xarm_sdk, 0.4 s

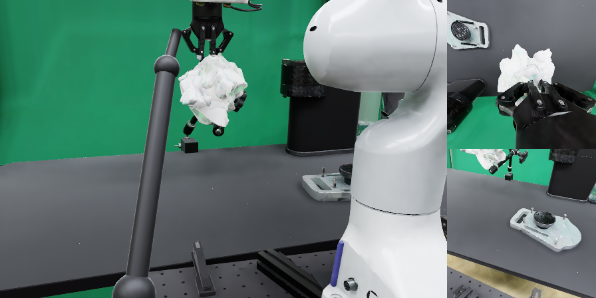R 602 134 306, 0 0 -100, 1 100 0, 14. Camera -428 332 380, 94 -22 -27, -23 -97 2
arm.set_servo_cartesian([601.7, 133.6, 306.4, 179.8, -0.1, 179.7])
arm.set_gripper_position(148)

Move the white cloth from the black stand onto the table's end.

arm.set_servo_cartesian([576.1, 165.3, 320.6, 180.0, 0.0, 179.5])
arm.set_gripper_position(0)
